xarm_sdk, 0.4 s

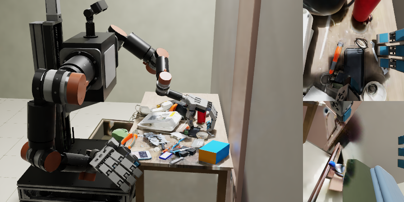R 278 -479 112, 75 1 -66, -1 100 -1, 141, tips -101 -34 149, -164 -200 127, -135 -219 125, -105 -237 123. L 543 150 39, -18 6 -98, 90 41 -14, 71, tips -103 56 141, -117 143 143, -88 158 142, -58 168 138. Camera 477 -1714 864, -10 93 -34, 99 10 0
right.set_servo_cartesian([278.2, -478.9, 112.2, -179.5, 48.8, -178.8])
right.set_gripper_position(846)
right.move_thumb(-101.3, -34.0, 149.4)
right.move_index(-163.7, -200.3, 127.1)
right.move_middle(-134.6, -218.8, 124.7)
right.move_ring(-105.2, -236.7, 122.9)
left.set_servo_cartesian([542.6, 150.4, 39.5, -171.6, -7.3, 113.6])
left.set_gripper_position(418)
left.move_thumb(-103.2, 55.7, 140.8)
left.move_index(-116.7, 143.1, 143.4)
left.move_middle(-88.1, 157.6, 141.7)
left.move_ring(-57.7, 168.3, 137.5)

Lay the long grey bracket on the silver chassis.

right.set_gripper_position(847)
right.move_thumb(-101.5, -33.7, 149.5)
right.move_index(-163.8, -200.4, 127.0)
right.move_ring(-105.3, -236.9, 122.8)
left.set_servo_cartesian([541.3, 156.8, 39.1, -171.6, -7.0, 116.8])
left.set_gripper_position(442)
left.move_thumb(-102.9, 55.7, 140.8)
left.move_index(-116.3, 142.5, 143.4)
left.move_middle(-88.2, 157.7, 141.7)
left.move_ring(-57.7, 168.2, 137.5)
